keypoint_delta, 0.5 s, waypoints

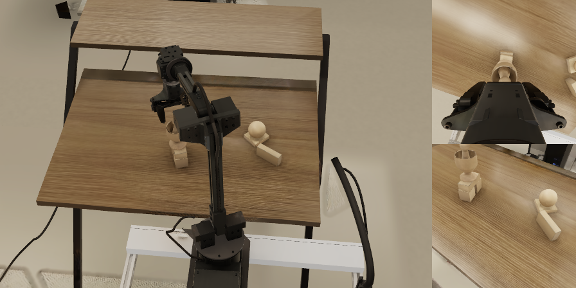R -96 945 948, 0 100 -3, 95 0 31, 50. Camera 1091, -1 74 67, 100 1 0

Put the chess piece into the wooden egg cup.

R513475462493501506501501509
